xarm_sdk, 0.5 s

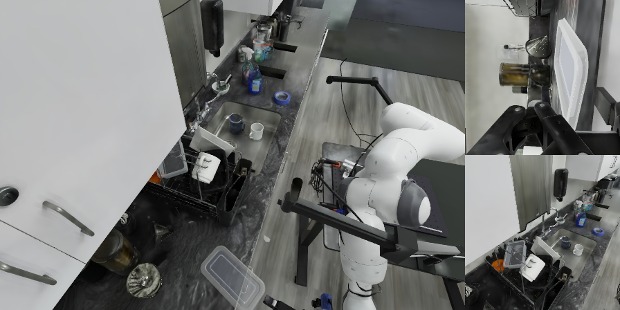R 388 548 161, 96 -28 -3, -4 -4 -100, 51. Camera 479 675 1067, 15 -62 -77, -97 -24 0
arm.set_servo_cartesian([388.4, 547.7, 160.9, -91.6, -2.6, -106.2])
arm.set_gripper_position(500)

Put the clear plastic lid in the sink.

arm.set_servo_cartesian([421.6, 539.4, 149.1, -90.9, -0.1, -106.2])
arm.set_gripper_position(492)
